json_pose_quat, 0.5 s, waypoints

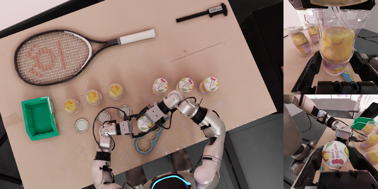R 256 10 173, -32 85 -42, 94 35 -2, 58. L 255 -4 95, -14 -99 -7, -99 14 1, 60. Camera 250 20 1392, 10 -3 -99, -32 -95 0
{"right": {"position": [0.256, 0.010, 0.173], "rotation": [0.445, -0.486, -0.690, -0.299], "gripper": 0.058}, "left": {"position": [0.255, -0.004, 0.095], "rotation": [0.517, 0.482, -0.549, 0.446], "gripper": 0.060}}

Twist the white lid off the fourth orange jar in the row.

{"right": {"position": [0.269, 0.026, 0.230], "rotation": [0.582, -0.550, -0.515, -0.305], "gripper": 0.044}, "left": {"position": [0.308, -0.010, 0.093], "rotation": [0.399, 0.599, -0.423, 0.551], "gripper": 0.044}}
